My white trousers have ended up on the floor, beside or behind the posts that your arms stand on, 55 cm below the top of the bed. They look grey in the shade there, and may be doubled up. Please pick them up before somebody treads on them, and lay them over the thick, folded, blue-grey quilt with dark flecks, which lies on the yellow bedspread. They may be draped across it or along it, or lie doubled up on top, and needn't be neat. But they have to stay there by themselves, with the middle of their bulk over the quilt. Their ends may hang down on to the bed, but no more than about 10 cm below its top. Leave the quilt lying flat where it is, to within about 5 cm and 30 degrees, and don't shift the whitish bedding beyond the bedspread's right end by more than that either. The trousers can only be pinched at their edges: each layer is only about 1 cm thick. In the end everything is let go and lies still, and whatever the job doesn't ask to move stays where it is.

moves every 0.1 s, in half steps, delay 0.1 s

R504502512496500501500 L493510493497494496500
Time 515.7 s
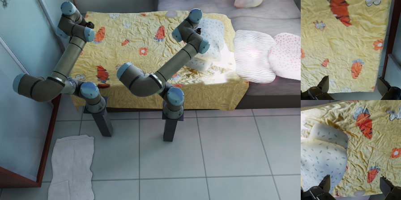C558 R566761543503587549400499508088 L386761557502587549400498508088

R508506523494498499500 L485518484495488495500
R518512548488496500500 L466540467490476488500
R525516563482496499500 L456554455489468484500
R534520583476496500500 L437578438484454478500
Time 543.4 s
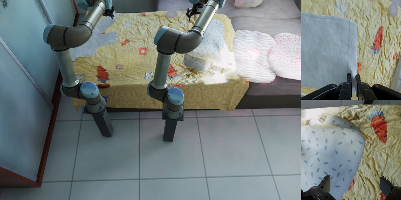C558 R586774595500600500400500496088 L425783618546588509587453516009

L572554506
L584562506500500498491
L599572508
L603578507499502496491
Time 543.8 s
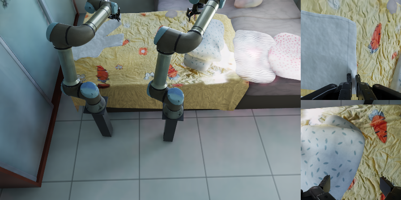C558 R586774595500600500400500496088 L438791619547588509586452515009

L607580508
L607582506
L609580506500500498491
L609582506
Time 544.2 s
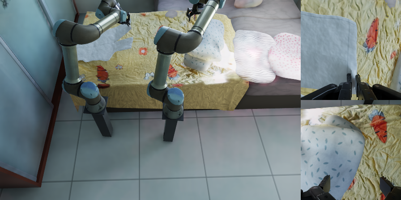C558 R586774595500600500400500496088 L457805621549587508586451514009

L609582506500502498491
L609582508
L609580506500502498491
L611578508
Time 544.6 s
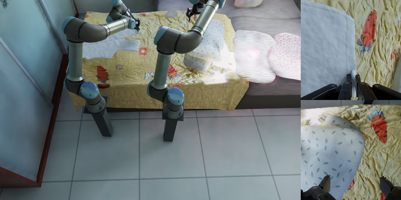C558 R586774595500600500400500496088 L477819622550586508585450513009

L609578506499500496491
L609578508
L609578506
L610576506500502500491
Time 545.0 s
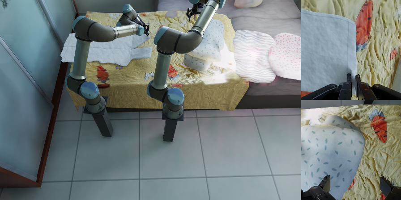C558 R586774595500600500400500496088 L497832623551585508584448513009

L606574505
L602570505
L592564505
L584560504500500498491
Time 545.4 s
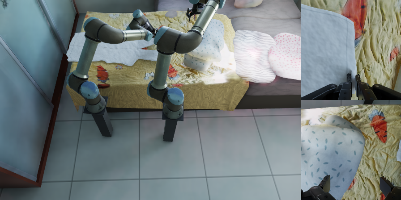C558 R586774595500600500400500496088 L516844624552585507584448513009

L569550503
L563544502
L551534500
L543532501
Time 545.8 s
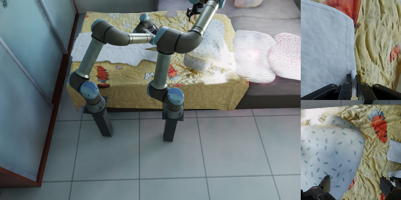C558 R586774595500600500400500496088 L529853624552585507584447513009

L529522501
L522518500
L510510500
L504508499
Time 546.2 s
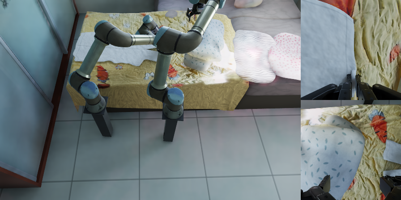C558 R586774595500600500400500496088 L534856624552585507584447513009

L498506502
L498506500
L498506500
L498504500
L498504500
L498504500
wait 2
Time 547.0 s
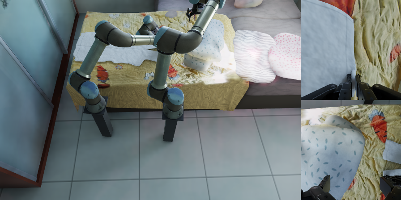C558 R586774595500600500400500496088 L534856624552585507584447513009

hold
hold
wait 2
R488504498 L500500500500500500531
R475506498 L500500500500500500531
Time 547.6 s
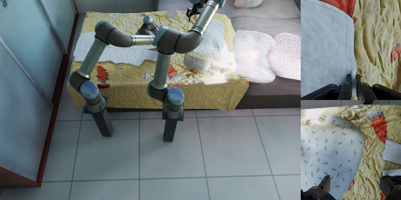C558 R586774595500600500400500496088 L534856624552585507584447513009

R447516497500502500500 L500500500500500500531
R431522497500504500500 L500500500500500500518
R406540494500506500500 L494488499500500500505
R395552491500506500500 L486476498
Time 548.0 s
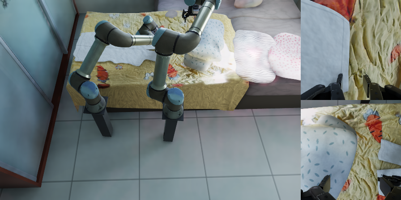C558 R576778594500600499400500498088 L534857624552585507584447513040

R389570488502506500500 L464448494
R392578488502506500500 L450428492
R401590488500506500500 L421406487
R407596489500506500500 L404396484
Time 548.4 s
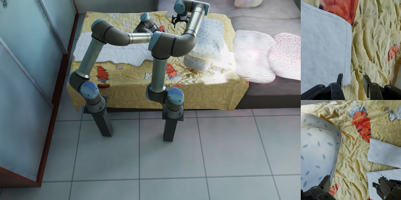C558 R557791592500600500400500501088 L527848623552585507584448513040

R419608489500506500500 L385388479
R429616490500506500500 L380392475
R444612493 L374398474
R455608495500506500500 L372398475
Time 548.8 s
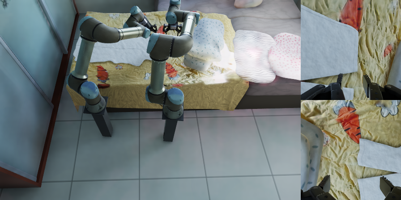C558 R542810591500600500400500505088 L507830619552585507584447513040

R469590497 L368404473
R477576498 L365406472
R488552500 L363412470
R492538499 L365414470
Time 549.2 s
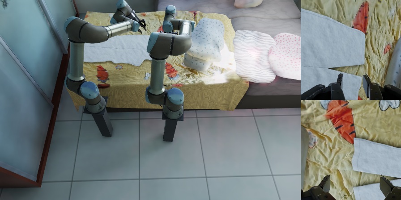C558 R537826590500600500400500507088 L483814615552585507584447513040

R498518500 L363418468
R500508500 L361420469
L371428469
L382436471
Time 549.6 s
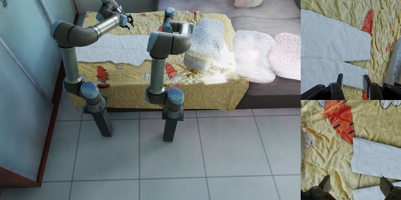C558 R536829590500600500400500507088 L458800609552585507584447513040

L407450477
L422458481
L449472486
L462476490
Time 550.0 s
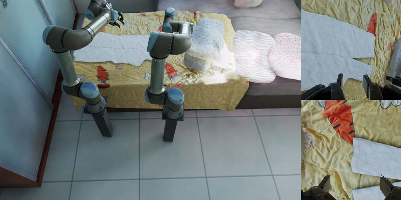C558 R536829590500600500400500507088 L441792605552585507584447513040

L483486497
L494490499
L502492500
L502494500
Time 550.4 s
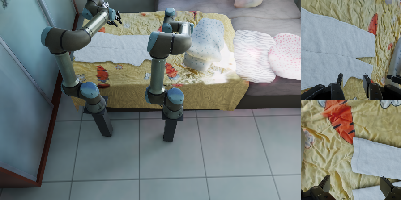C558 R536829590500600500400500507088 L437790604552585507584447513040

L502494500
L502494500
L500496500
hold
hold
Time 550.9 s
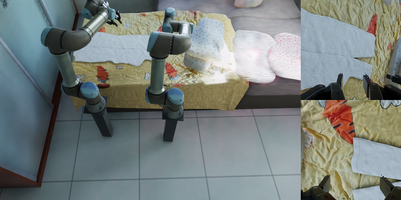C558 R536829590500600500400500507088 L437789604552585507584447513040

hold
R498514500
R498526500
R498554502
R498572502
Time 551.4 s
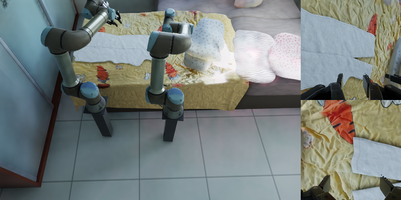C558 R536832590500600500400500507088 L437789604552585507584447513040

R498588502
R498588500
R498580500
R498570500
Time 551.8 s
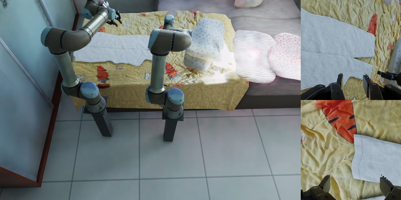C558 R536847591500600500400500507088 L437789604552585507584447513040

R498556500
R498546500
R498532498
R498524498
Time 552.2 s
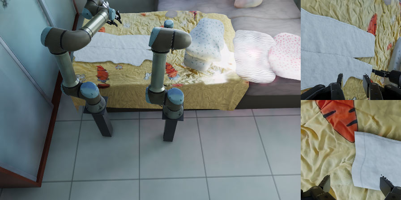C558 R536857591500600500400500507088 L437789604552585507584447513040

R500512498
R500506500
hold
hold
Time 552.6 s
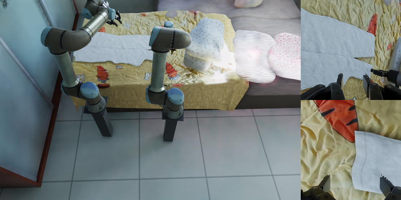C558 R536859591500600500400500507088 L437789604552585507584447513040

R498508500500502500460
R498514500500502500460
R498516498500502500460
R498510498500500500460
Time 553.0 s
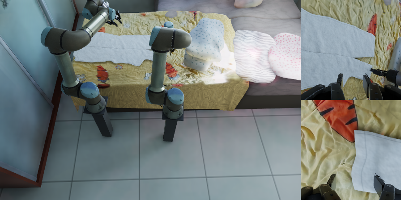C558 R536860591500600500400500508062 L437789604552585507584447513040

R498506498500500500460
R498502500500500500460
R498502500500500500467
R498500500500500500483
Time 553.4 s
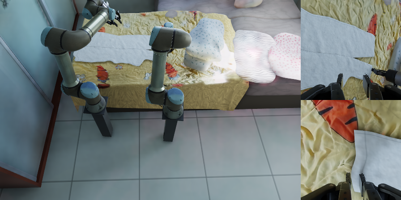C558 R536861591500600500400500508014 L437789604552585507584447513040

R498500500500500500492
R498500500500500500492
R500500500500500500492
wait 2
R500490500
R500480500
R502460500
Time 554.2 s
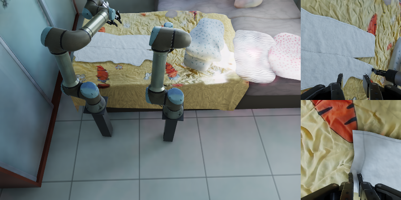C558 R536861591500600500400500508009 L437789604552585507584447513040

R502446502500500498492
R504426501499500496492
R506414501501500494492
R510396500501500492492
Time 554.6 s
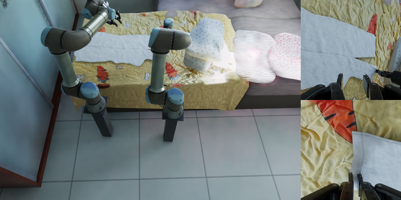C558 R536851591502600499400502508009 L437789604552585507584447513040

R512384500500500490492
R518372501498500488492
R522366500500500488492
R531366501500500486492
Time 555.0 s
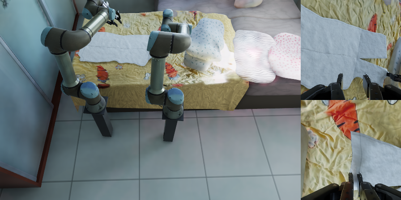C558 R539830591508600499401508508009 L437789604552585507584447513040

R535366500499500484492
R545370501499500482492
R549370500499500482492
R559376500499500482492
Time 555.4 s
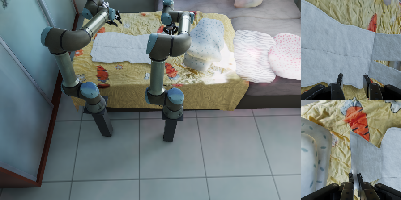C558 R546806591518598498402518508009 L437789604552585507584447513040

R567378501499500482492
R581388499499500480492
R589392497499500480492
R601406497499500480492
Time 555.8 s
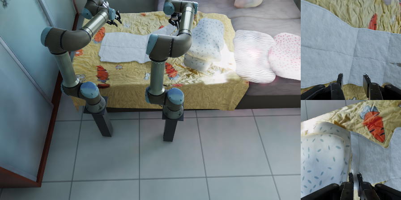C558 R558785591530596497405530508009 L437789604552585507584447513040

R609414498499500482492
R621436496499500482492
R627446495499500484492
R633466496497500484492
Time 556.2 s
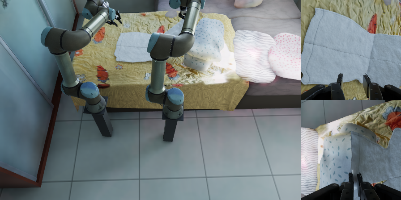C558 R578771591540591497409541508009 L437789604552585507584447513040

R635474496498500486492
R635490496498500488492
R635496494500500490492
R621506494501500492492
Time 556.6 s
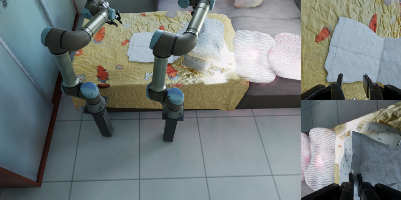C558 R602766590548588496413548507008 L437789604552585507584447513040

R608510494499500492492
R586512496
R572512496499500496492
R548508498
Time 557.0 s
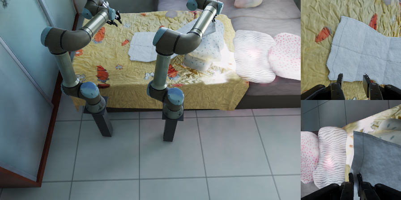C558 R621768589552585496415552507008 L437789604552585507584447513040

R534508498
R516504499
R508502499
hold
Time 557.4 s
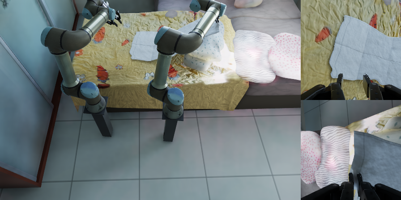C558 R627769589552585496415553507008 L437789604552585507584447513040

hold
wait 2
R512504500
R522508500
R546518498
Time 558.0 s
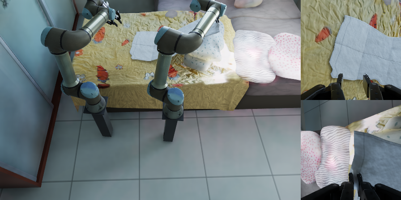C558 R628769589552585496415552507008 L437789604552585507584447513040

R560526498
R585540498499500504492
R597548498
R609558498499500506492
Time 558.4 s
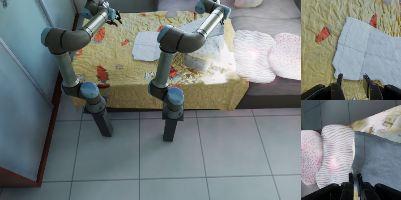C558 R640774588551586496415552507008 L437789604552585507584447513040

R609560498501500506492
R609568498501500508492
R607568496501500508492
R605572497502500510492
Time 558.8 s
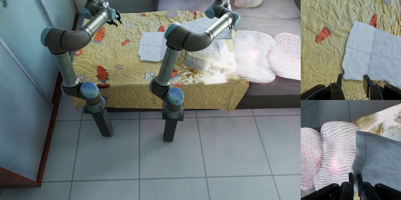C558 R659786588548588496412548507008 L437789604552585507584447513040

R603572497502500510492
R601578499502500510492
R601582497500500510492
R597584498500500510492
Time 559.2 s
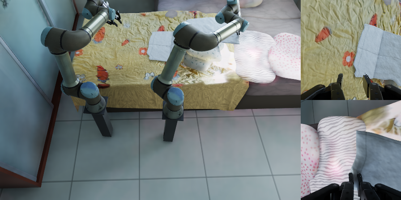C558 R678799587542591497410542507008 L437789604552585507584447513040

R595586496500500510492
R591590497500500512492
R589592499502500512492
R585596498502500512492
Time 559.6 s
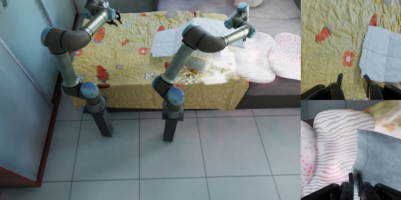C558 R695815587536593497407536507008 L437789604552585507584447513040

R581598497500500512492
R573594498500500510492
R564592497500500512492
R552584497502500510492
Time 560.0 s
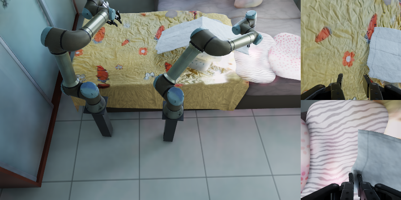C558 R709832587529596497405529508008 L437789604552585507584447513040

R548578498502500510492
R536570498499500508492
R530562499499500506492
R522550498499500506492
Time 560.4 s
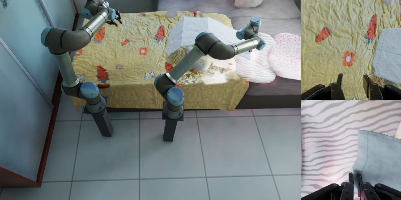C558 R717845586524597498403524508008 L437789604552585507584447513040

R518542499
R512530500
R508524501500500502492
R504512501
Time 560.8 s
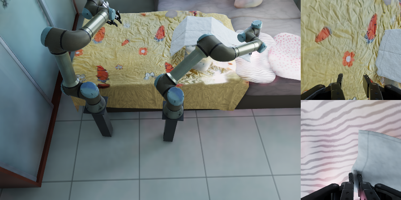C558 R720852586522598498403522508008 L437789604552585507584447513040

R502506500
hold
hold
hold
